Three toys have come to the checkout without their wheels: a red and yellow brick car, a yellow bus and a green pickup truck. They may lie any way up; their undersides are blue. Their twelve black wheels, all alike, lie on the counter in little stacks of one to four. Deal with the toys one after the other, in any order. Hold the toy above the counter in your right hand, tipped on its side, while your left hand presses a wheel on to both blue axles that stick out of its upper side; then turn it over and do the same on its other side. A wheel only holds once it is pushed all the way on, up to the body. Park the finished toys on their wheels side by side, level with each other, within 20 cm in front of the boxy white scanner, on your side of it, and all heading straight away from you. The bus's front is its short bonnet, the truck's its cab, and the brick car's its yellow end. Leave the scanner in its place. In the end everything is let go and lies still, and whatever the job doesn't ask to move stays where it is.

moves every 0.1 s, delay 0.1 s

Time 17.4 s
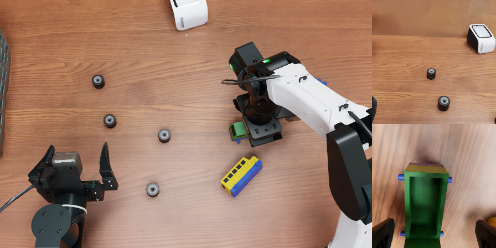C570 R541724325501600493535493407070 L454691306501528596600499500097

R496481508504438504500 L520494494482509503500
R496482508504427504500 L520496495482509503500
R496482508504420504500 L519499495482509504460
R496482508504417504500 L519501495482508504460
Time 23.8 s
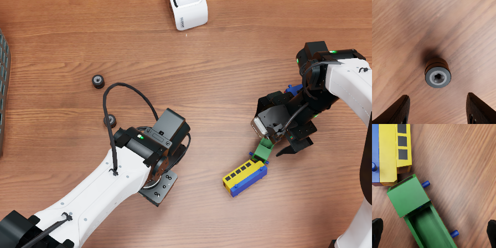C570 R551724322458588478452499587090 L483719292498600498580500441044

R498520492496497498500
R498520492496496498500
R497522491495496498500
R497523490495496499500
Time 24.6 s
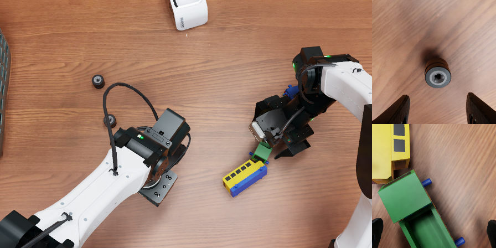C570 R551728321459588477450499587090 L483719292498600498580500441044

R497513491496497499500
R497513491496497499500
R498511493496498499500
R500506496
R500503499
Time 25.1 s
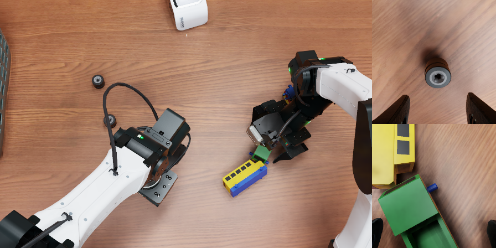C570 R551731319460588473449503586090 L483719292498600498580500441044

hold
hold
L500505500
L501510499
L500515497
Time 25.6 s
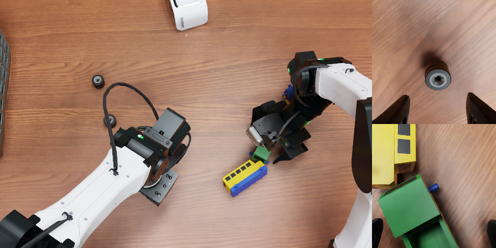C570 R551731319460588473448503586090 L484719293499600499580500441044

L497518493497500502500
L494519489496501503500
L494517489496501503500
L494512489497501502500
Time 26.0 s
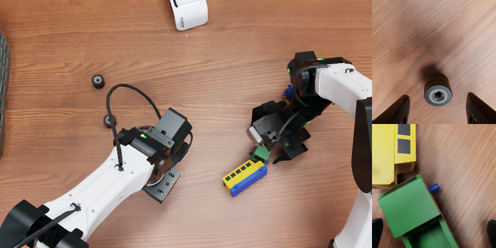C570 R551731319460588473448503586090 L485723294500600500581500441044

L494512490497501502500
L494514490497501502500
L494516490497501502500
L493514488497501503500
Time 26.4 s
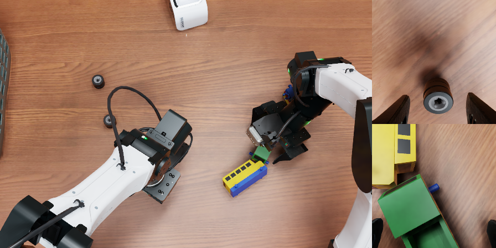C570 R551731319460588473448503586090 L485725294500600500581500441044

L493510488497501502500
L494508490497501502500
L494507490497501502500
L494507490497501502500
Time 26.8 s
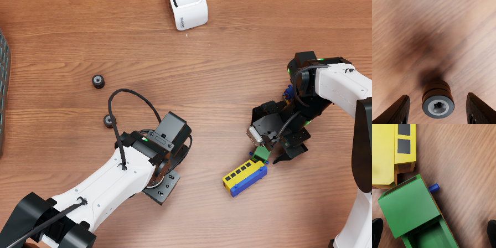C570 R551731319460588473448503586090 L485726294500600500581500441044

L494506491498501502500
L496505493
L498503496
L499501498
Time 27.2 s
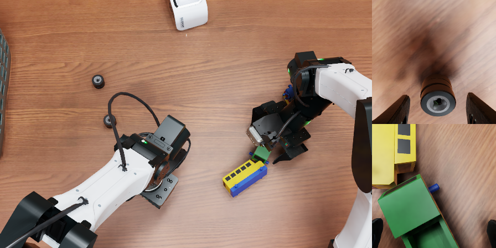C570 R551731319460588473448503586090 L484728292498600498580500440044

hold
hold
hold
R500500501501500500460
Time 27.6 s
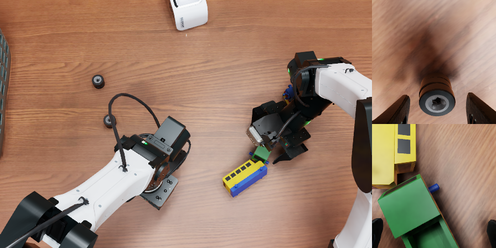C570 R551731319460588473448503586090 L484728291498600498580500440044

R500500500500500500460
R500499499500500500460
R500499500500500500460
R500499499500500500460
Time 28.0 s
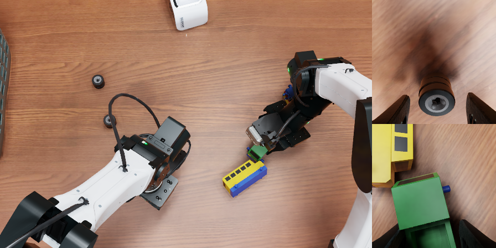C570 R551731320460588474448502586033 L484728291498600498580500440044

R501500499500500500468
R501499500500500500469
R500499500500500500469
R500500500
R501499500
R501499500
R500500500
R500499500 L500499500500499500495
L500499500500499500495
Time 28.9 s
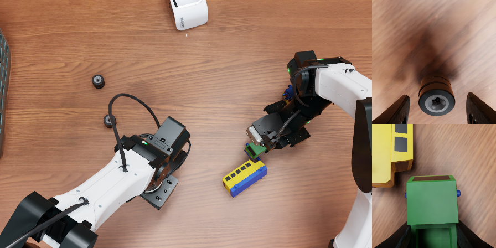C570 R551731320460588474448502586033 L484728291498600498580500440043

R500500500 L500499500500500500494
L500499500500500500494
L500500500500500500494
L500500500500500500494
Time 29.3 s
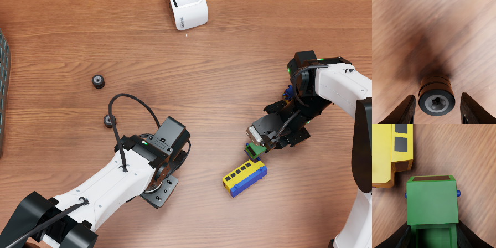C570 R551731320460588474448502586033 L484728291498600498580500440035

L500499500500500500494
L500499500500500500494
L500500500500500500494
L500500500500500500494
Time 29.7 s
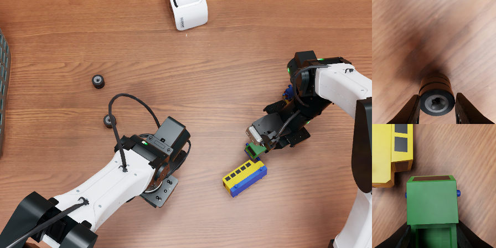C570 R551731320460588474448502586033 L484728291498600498580500440028

L500500500500500500495
L500500501500500500495
R500493502 L500500500500500500507
R500486504
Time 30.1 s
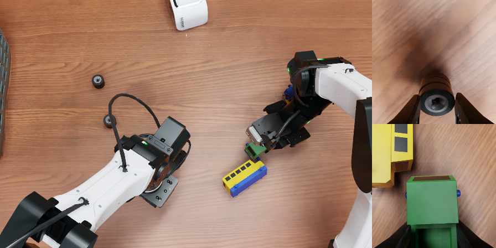C570 R551731320460588474448502586032 L484728291498600498580500440027

R497472509504500501490
R492460519510499502490
R491463519511499503490
R485462518518499505490
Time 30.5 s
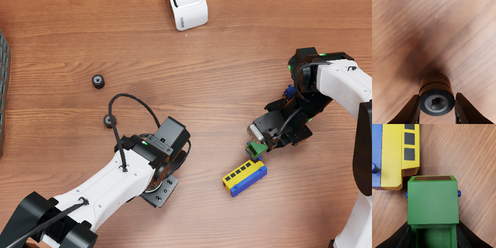C570 R550726320461588473448503585032 L484728291498600498580500440027

R480463514521499507490
R475463511524498508490
R474466507523499510490
R475474505521499511490
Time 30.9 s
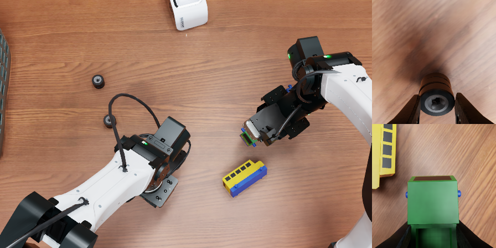C570 R544716326456590497444476580032 L484728291498600498580500440027

R476478504519499511490
R476481504519498512490
R475482503519497512490
R476484503519497513490
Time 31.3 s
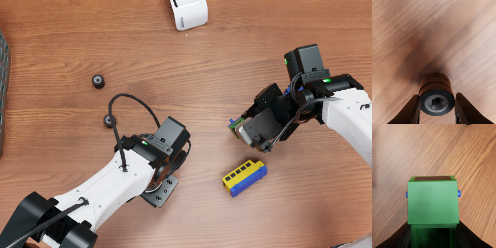C570 R538712329449585515445455570032 L484728291498600498580500440027

R476485503519496513490
R477486502518496513490
R477486501518495513490
R478487502518494513490
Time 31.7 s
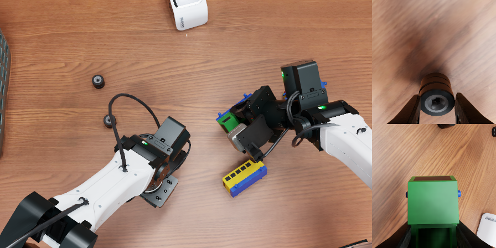C570 R530710333438570534449430551032 L484728291498600498580500440027

R478488502518494513490
R478489501517493513490
R478492500516493513490
R479496500515492512490 L505492508503500498500
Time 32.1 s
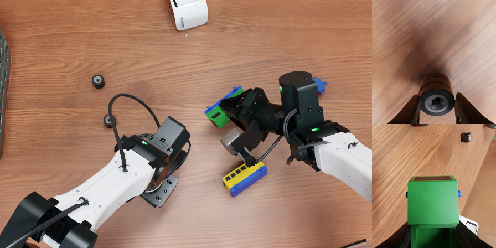C570 R523705337427550547457413526032 L484728291498600498580500440027

R479502499514492511490 L510483516506500495500
R481503498512492510490 L509470517503501495500
R483504498510492509490 L506459517499502496500
R487503497506494507490 L510459525500503493500
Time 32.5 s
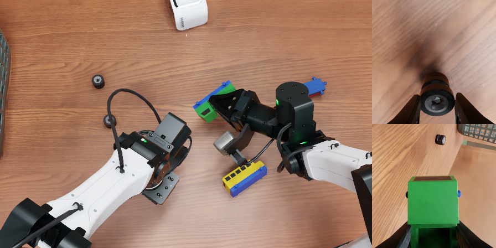C570 R518704339420534550465407506032 L484723293499600499580500439027

R490503496502495505490 L516463535503504489500
R492500496501496505490 L518467538504505488500
R494498497501497504490 L514478527502504491500
R496500497499497503490 L513481526501505492500
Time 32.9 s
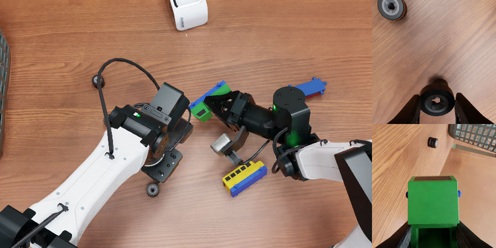C570 R515705339417526549469405499032 L489710304509600504577496437027

R497500496499498502490 L514480527500505491500
R497498497499498502490 L516474535502505490500
R497498498 L513480528501504491500
R497498498 L514483528502505491500
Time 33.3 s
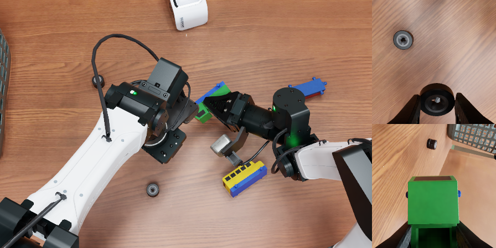C570 R515705339416526548470405499032 L492703311515599505575492434027

R498499499 L515483531502506491500
L517481537503506490500
L514485530502505492500
L513493527501505493500
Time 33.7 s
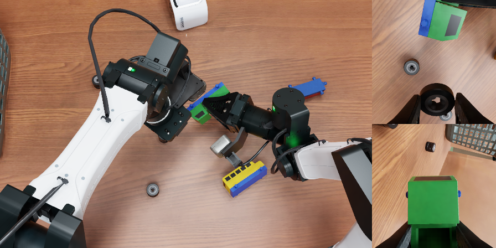C570 R514705338416526547471404500032 L496697321523597509571489430027

L513499525501504494500
L513502526501504494500
L512502524502503494500
L510501523502503494500
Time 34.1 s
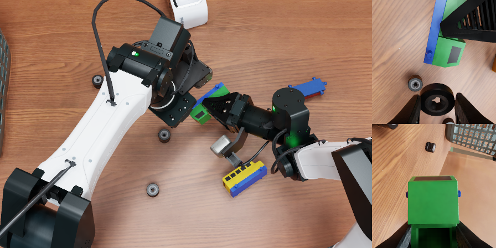C570 R514705338416526547471404500032 L500696327527596509568488428027

L507500518502502495500
L506503515501501496500
L506506512500501497500
L506509511
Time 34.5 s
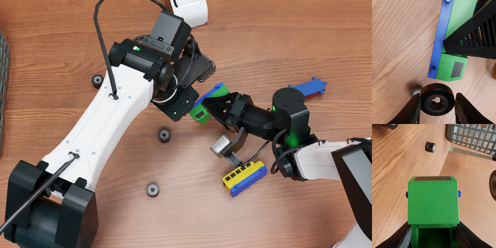C570 R514705338416526547471404500032 L501697330530595511566487426027

L507510511
L507511510
L506509508
L504508506
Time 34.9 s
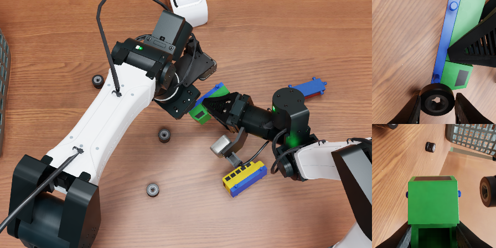C570 R514705338416526547471404500032 L502698332531594512566487426027

L503507505
L504507505
L504507505
L504507505
L503505504
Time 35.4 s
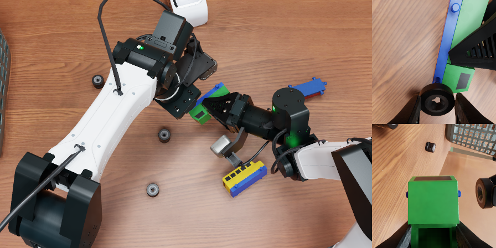C570 R514705338416526547471404500032 L503700332531595510566486426027

L502500504
L502497504
L501497503
L500499502
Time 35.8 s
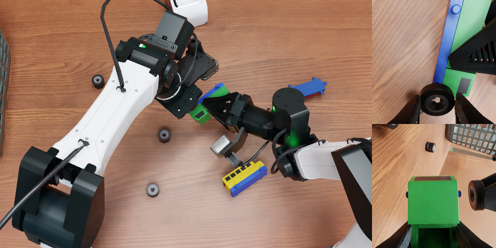C570 R514705338416526547471404500032 L504701332532594510566485426027

hold
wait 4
L500502500499501501500
L502503499497502502500
L502505498496503503500
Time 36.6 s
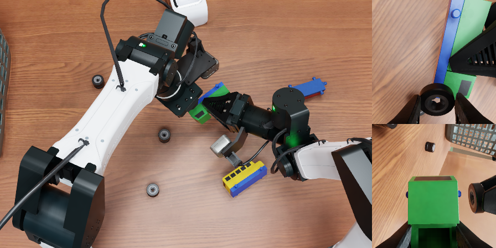C570 R514705338416526547471404500032 L504700334532594510565485426027

L502506495494504503500
L502504495496503502500
L503502496498502501500
L502500495
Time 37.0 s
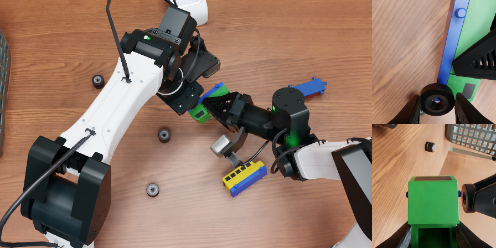C570 R514705338416526547471404500032 L504702334530595505564484425027

L502500495
L502501495
L502501495
L501500495
L500500496
L501500497
L501500498
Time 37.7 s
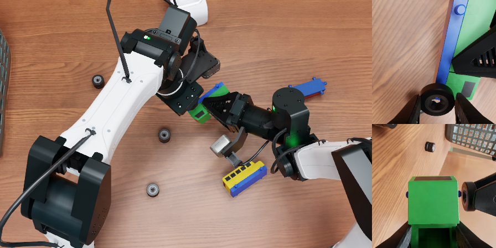C570 R514705338416526547471404500032 L504702333530595504564483425027

L501500498
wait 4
L500501498499500500500
L500501497
L500504498498500501500
L500507498
L500509499497500501500
L500512500496500501500
